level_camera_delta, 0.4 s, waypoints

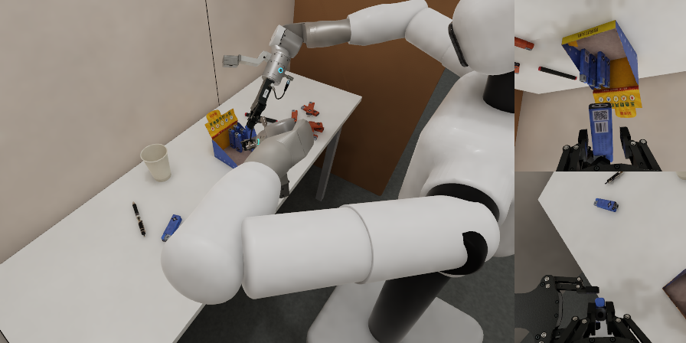R -27 525 658, -40 64 -66, -24 62 75, 11. L -16 551 623, -24 62 75, -92 8 -37, 39. Camera 750, -1 74 67, 100 1 0

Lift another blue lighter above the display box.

R496499510501502500489 L484491458495504500502
